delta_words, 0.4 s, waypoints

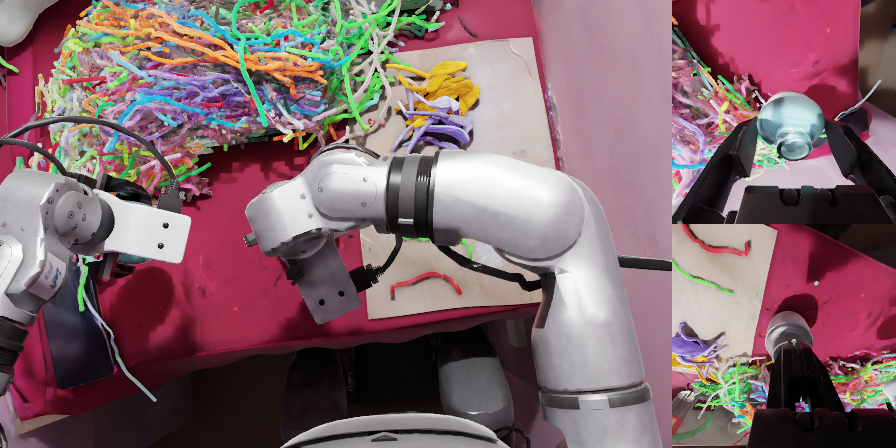R -86 598 65, -5 100 3, -91 -3 -41, 2. L -282 585 68, -1 100 -1, -19 -1 -98, 67. Camera 718, -10 99 13, 100 10 0

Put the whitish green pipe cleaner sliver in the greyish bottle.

R left 11 up 7 away 24 tipaway 2 cw 6 tipleft 3 close 2 L right 0 close 13
